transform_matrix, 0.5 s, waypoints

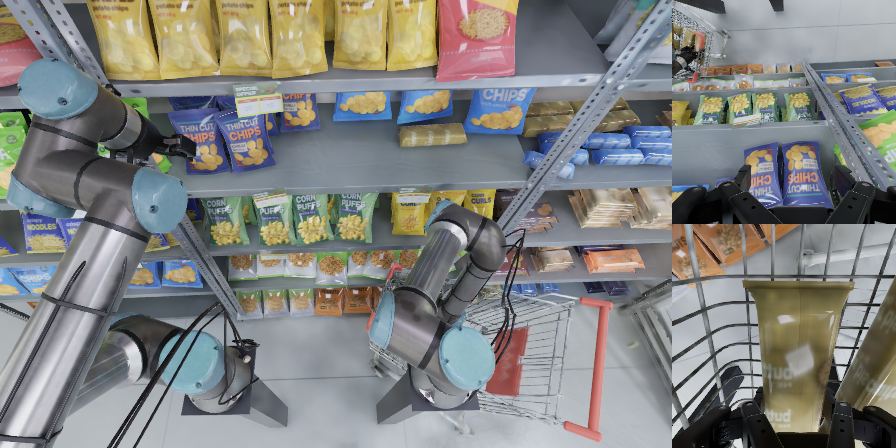R 310 -288 -712, -37 31 -88, -38 -91 -16, 60. L 366 331 309, 45 -2 -89, 2 100 -1, 88. Camera -160 -4 877, 53 -1 -85, -2 -100 1
right matrix: 0.847 -0.383 -0.370 0.310 -0.276 -0.910 0.310 -0.288 -0.455 -0.160 -0.876 -0.712; gripper: 0.060
left matrix: -0.890 0.024 0.455 0.366 0.018 1.000 -0.018 0.331 -0.455 -0.008 -0.890 0.309; gripper: 0.088

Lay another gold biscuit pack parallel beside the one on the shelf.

right matrix: 0.846 -0.384 -0.370 0.310 -0.277 -0.910 0.310 -0.287 -0.456 -0.160 -0.876 -0.719; gripper: 0.059
